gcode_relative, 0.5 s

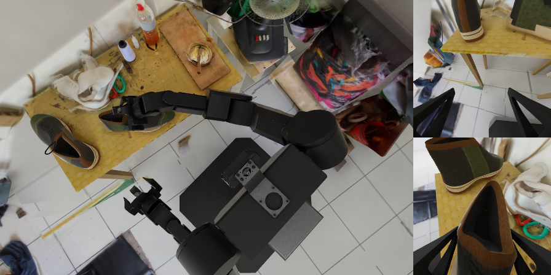R 639 122 88, 44 63 -64, 85 -53 6, 84. L 423 289 21, 83 12 -54, 5 -99 -14, 99. Base. Camera 242 77 1106, 11 -12 -99, -72 -70 0

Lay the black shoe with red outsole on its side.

T1 G91 G1 X-6.7 Y0.5 Z15.7 A-6.8 B-17.7 C9.3 S47.9
M100 (base) 0.0 0.0 0.1
